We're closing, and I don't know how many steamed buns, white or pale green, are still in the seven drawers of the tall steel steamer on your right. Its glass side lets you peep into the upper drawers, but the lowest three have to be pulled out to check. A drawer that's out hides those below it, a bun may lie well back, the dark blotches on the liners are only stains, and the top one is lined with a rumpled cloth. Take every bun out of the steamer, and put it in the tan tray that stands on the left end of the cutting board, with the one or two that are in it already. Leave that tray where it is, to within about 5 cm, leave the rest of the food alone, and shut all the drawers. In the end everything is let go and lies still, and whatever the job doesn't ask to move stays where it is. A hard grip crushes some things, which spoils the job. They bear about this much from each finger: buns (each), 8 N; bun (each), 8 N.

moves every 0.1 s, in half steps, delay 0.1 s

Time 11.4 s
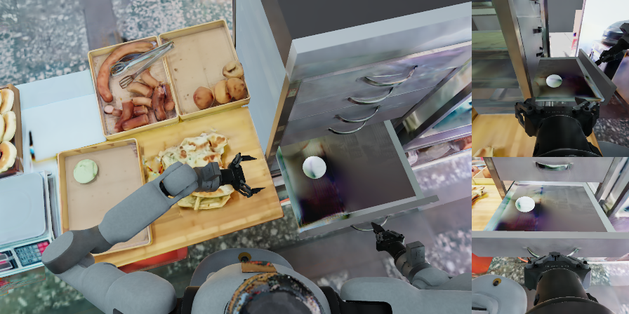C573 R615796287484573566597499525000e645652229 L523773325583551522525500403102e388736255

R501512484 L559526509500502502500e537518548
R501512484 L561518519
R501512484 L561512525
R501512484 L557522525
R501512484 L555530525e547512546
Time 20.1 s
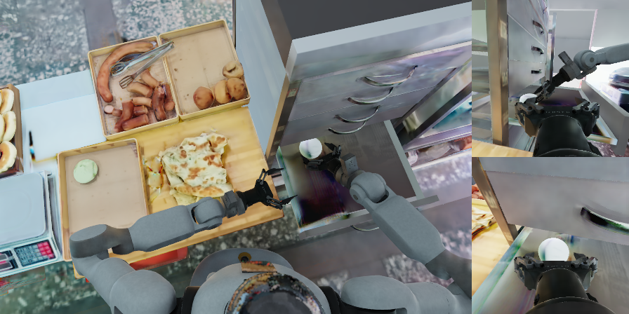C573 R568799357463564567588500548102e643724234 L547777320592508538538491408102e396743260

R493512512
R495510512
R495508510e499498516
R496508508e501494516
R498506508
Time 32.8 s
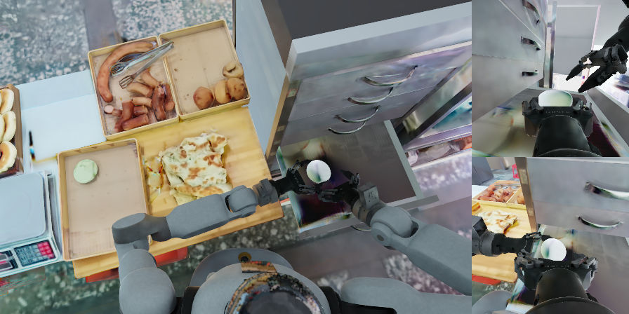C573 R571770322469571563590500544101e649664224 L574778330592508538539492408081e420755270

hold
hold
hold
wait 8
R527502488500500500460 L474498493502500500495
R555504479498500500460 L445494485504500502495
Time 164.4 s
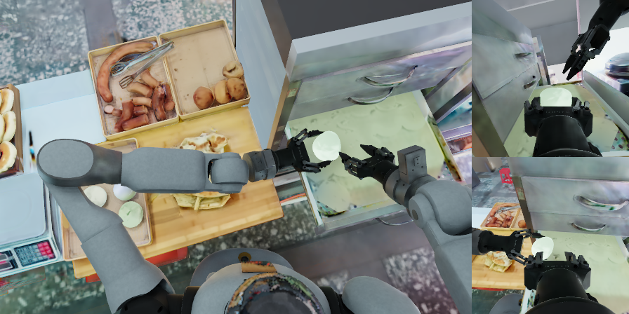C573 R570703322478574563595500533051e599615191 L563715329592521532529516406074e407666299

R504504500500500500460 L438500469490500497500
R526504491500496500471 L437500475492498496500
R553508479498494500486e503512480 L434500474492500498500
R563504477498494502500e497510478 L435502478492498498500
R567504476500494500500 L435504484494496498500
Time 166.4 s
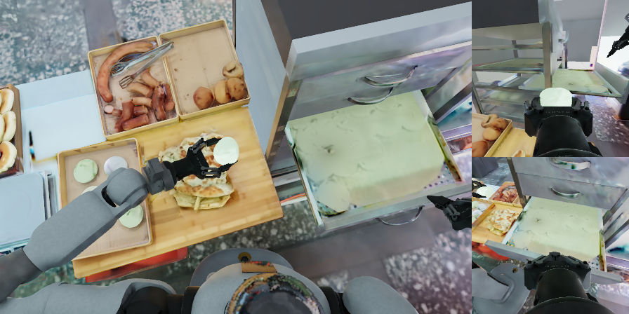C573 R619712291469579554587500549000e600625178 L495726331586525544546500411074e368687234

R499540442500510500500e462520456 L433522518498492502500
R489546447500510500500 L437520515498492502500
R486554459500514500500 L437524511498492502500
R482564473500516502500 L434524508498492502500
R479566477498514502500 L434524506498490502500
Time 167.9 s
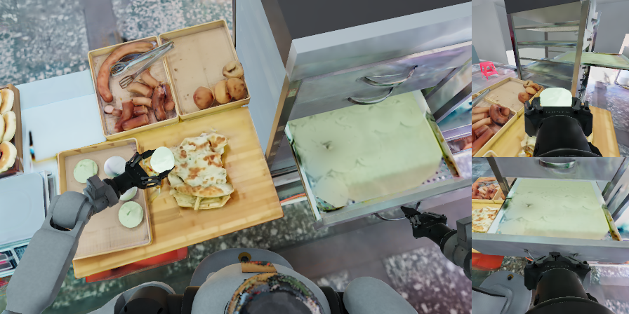C573 R614738292482579559595500530000e607633174 L445747330571536561566499425074e374698197

R477494561 L442528473496490504500
R476494565 L446528471494490502500
R478496565 L446528471496490502500
R478496567 L446530467496490504500
R478494565 L446528469494490504500
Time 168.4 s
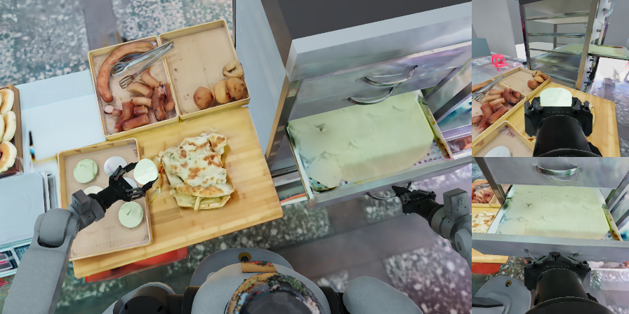C573 R610739308482579558595500530000e620636185 L431755323563541566573498431074e379699186

R480494567e538494568 L448526469494490504500
R480494569e534490574 L446528467494490504500
R480496567 L446530467494490502500
R480496567 L446528469496490504500
R480494571e526500575 L444530467496490504500
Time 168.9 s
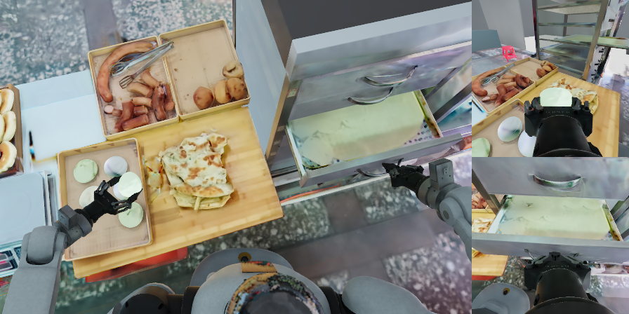C573 R606739325482579558595500530000e632639201 L417762315555547569579498439074e385697178

R480494569e514488577 L448528467494492504500
R482496569 L446530467494490504500
R482496571 L444528467496490504500e521506477
R482494571e502488578 L446530467494490504500e519508479
R482494573e487466585 L446530469494490502500
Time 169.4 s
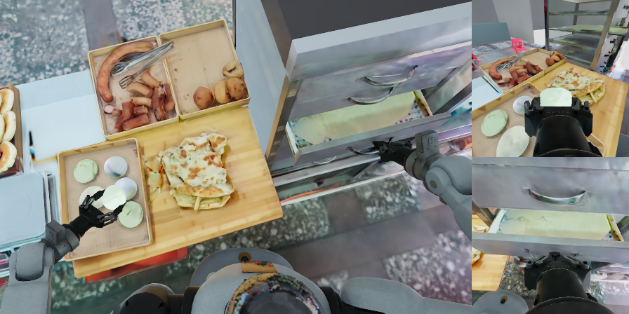C573 R601739342481579558595500530000e640643219 L402770306547553571584499446074e389697171

R482498573 L448530469496490502500
R482498573 L446532467496490504500
R485496563e472466574 L448536467494490504500
R487496557e462456568 L448540467494490504500
R489498551 L452540469494492502500
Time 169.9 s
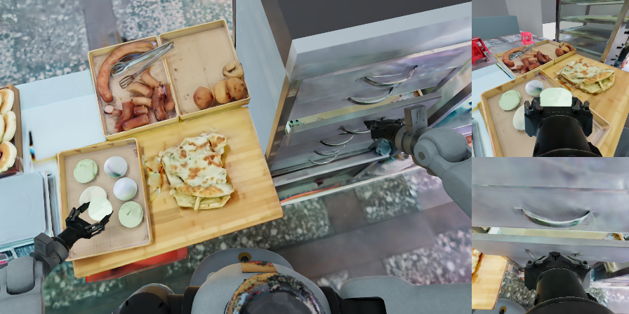C573 R597739358480579558595501530000e637639238 L389778299538557573589500454074e392697168

R490490539 L461550474496492502500
R492484529 L467560480496494502500
R491484523e469468524 L475560483498496502500
R489480525e467466524 L484562493e497532510
R491480521 L496564496
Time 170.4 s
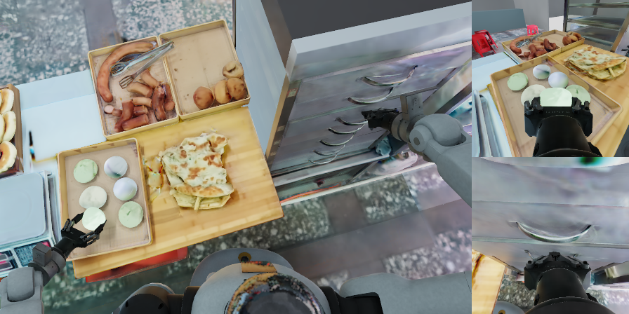C573 R596738365481579558595501530000e632634246 L380792293533560573591501458074e392700169

R491482519 L500556502
R491486517 L500540502
R494486498e480476499 L500524500
R497486484e481472485 L500514502
R499488478 L502512502
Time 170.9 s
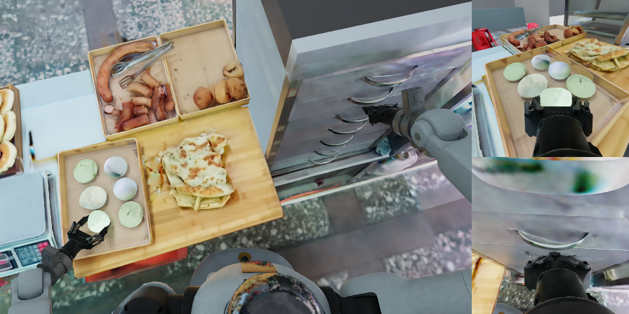C573 R596735367481579559595501530000e630631247 L379803292533560573591500459074e391705172

R497496478 L502510502
R495496482 L502508502
R495498484 L502506504
R495498486e482478495 L502504504
R495498486e480476497 L502504502
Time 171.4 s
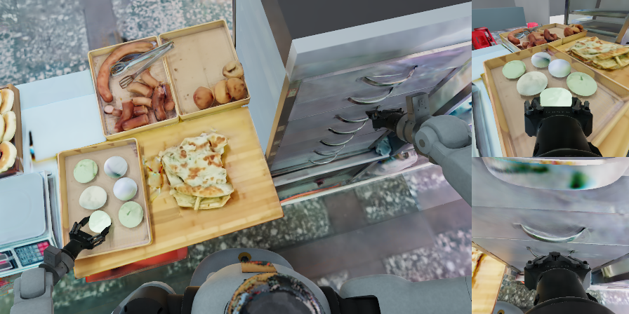C573 R597734362481578559595500530000e629629242 L379805293533560573591500459074e391707173

R497496486 L502506502
R495496488 L502506500
R494498492 L502504500
R494498496
R494498498
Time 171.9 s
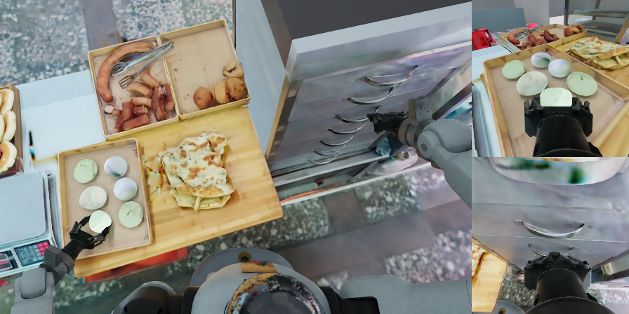C573 R597733360481578559595500530000e628627240 L379806293533560573591501459074e390707173

R494500500
R494500500
R494500498
hold
hold
hold
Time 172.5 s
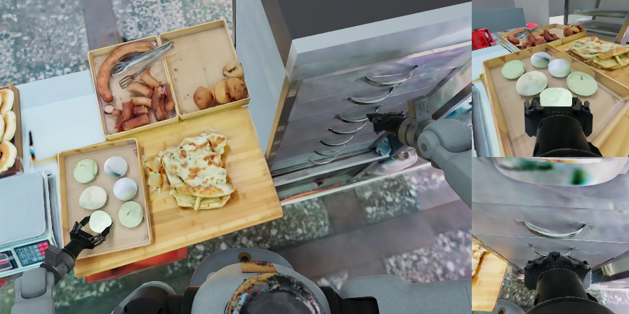C573 R597733360481578559595500531000e627627240 L380806293533560573591501459074e390707173

hold
hold
R505484476500500500540 L500500500498498500519
R511466451500500500540 L500500500498498500519
R510464457500500500540 L502496502502500498513
R512464457500500500540
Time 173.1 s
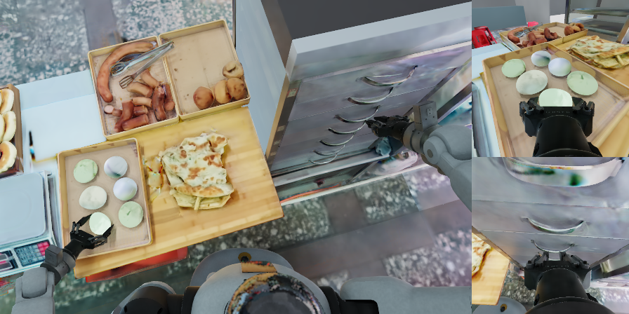C573 R598730354480579558595500531033e626625233 L380806293532560573591500459090e390707173

R513462449500500500540e470472436
R512466457502502500540e465470448
R509484479502502498535 L493474486
R502496494500500500522 L486448471
R500498500500500500510 L489460477
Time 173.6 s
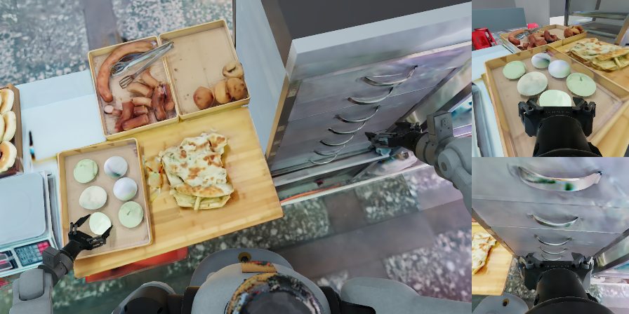C573 R600723345481579559595500531096e622620222 L379803291533560573591500459092e391706172

Re482484507 L493460480
Re478482509 L493444474
L489458479
L495454488
L500442492
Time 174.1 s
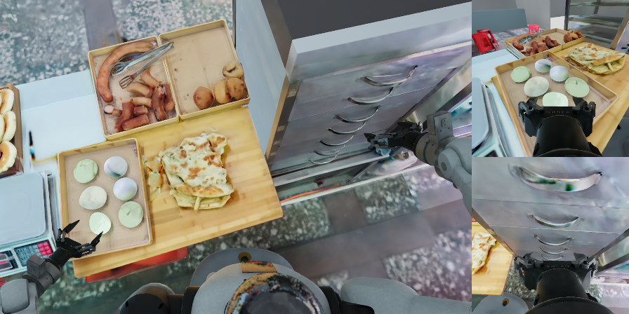C573 R600723345481579559595500531102e619619223 L376792285532560573591500460092e395699166

L498440492
Re484486507 L500466496
Re482486507 L500472498e513506489
L502470498e515508487
L500466502
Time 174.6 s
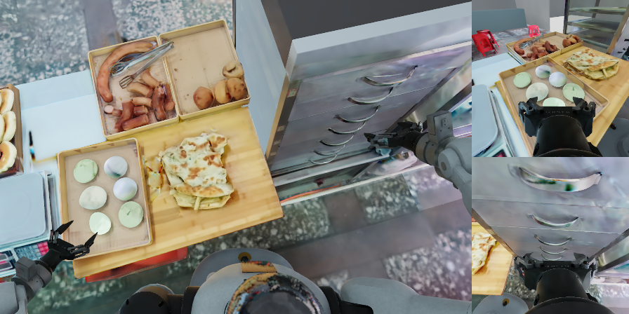C573 R600723345481579559595500531102e618617224 L375781284533560573591500459092e398695163

L502474500
L500480498
L500484498e510510493
L500486498e510516493
L500486502
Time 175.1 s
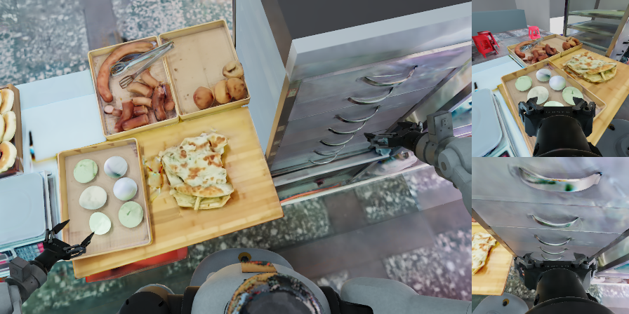C573 R600723345481579559595500531102e617617224 L375775284533560573591500459092e400695161

L500486502
L500486500
Re492494504 L500490498
Re492494504 L500496498
Le504510498
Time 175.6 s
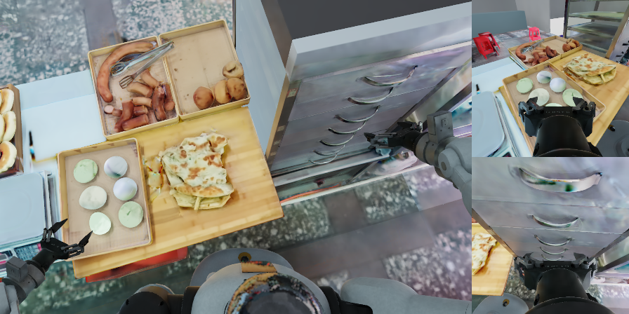C573 R600723345481579559595500531102e617616224 L375773284532560573591500459092e401696160

Le504510498
hold
hold
hold
hold
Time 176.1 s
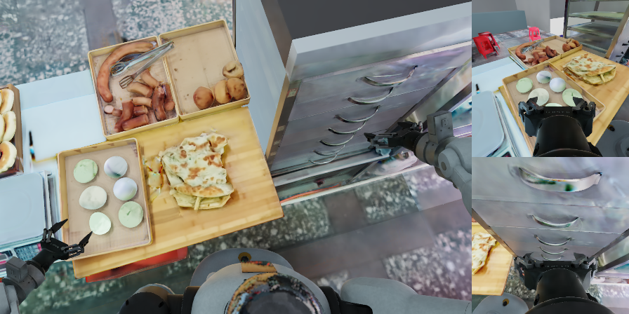C573 R600723345481579559595500531102e616616224 L375773284533560573591500459092e401697160

hold
hold
hold
hold
hold
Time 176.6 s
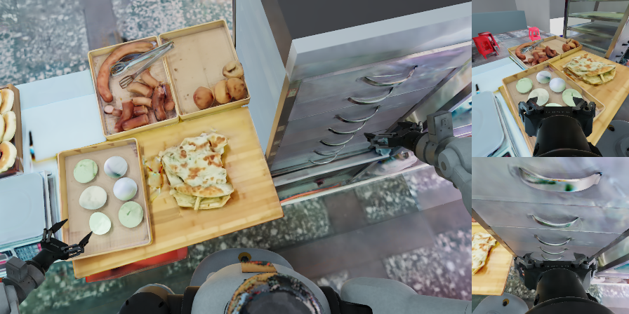C573 R600723345481579559595500531102e616616225 L375772284533560573591500459092e401697160

hold
hold
hold
hold
hold
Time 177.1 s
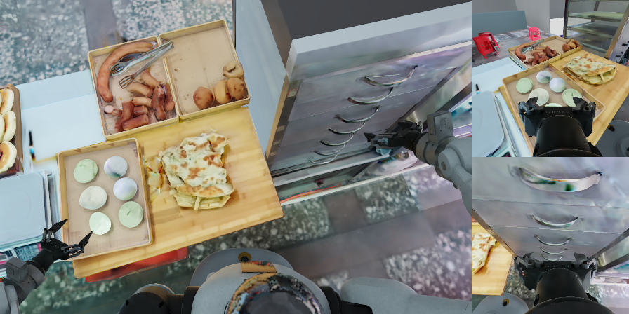C573 R600723345481579559595500531102e616616225 L375773284533560573591500459092e401697160

done
